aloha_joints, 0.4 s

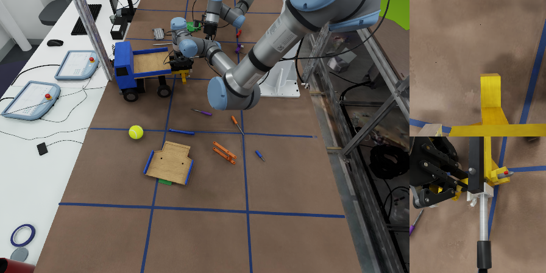R joints 30 -67 99 -45 110 73, 414 -78 125, 16 53 -83, 19 -84 -50, 0. L joints -37 -145 -71 -99 -116 -168, 546 23 77, 3 -8 -100, 98 21 1, 21. Camera 379 1118 998, 2 -57 -82, -100 -3 0
[-0.644, -2.529, -1.240, -1.737, -2.018, -2.925, 0.23, 0.528, -1.164, 1.735, -0.785, 1.923, 1.267, 0.00]

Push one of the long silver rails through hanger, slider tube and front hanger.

[-0.637, -2.529, -1.240, -1.735, -2.016, -2.925, 0.00, 0.555, -1.129, 1.690, -0.778, 1.949, 1.261, 0.00]
